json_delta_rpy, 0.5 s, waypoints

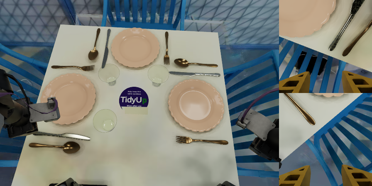R 174 -327 161, 15 -9 -98, 76 -63 17, 34. L 222 378 136, 8 21 -97, -93 -33 -15, 35. Camera 93 25 698, 38 1 -92, 2 -100 0

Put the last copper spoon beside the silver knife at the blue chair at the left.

{"left": {"position": {"x": 27.9, "y": 19.4, "z": 23.5}, "rotation": {"roll": -8.3, "pitch": -5.1, "yaw": 11.5}, "grip": 0.38}}
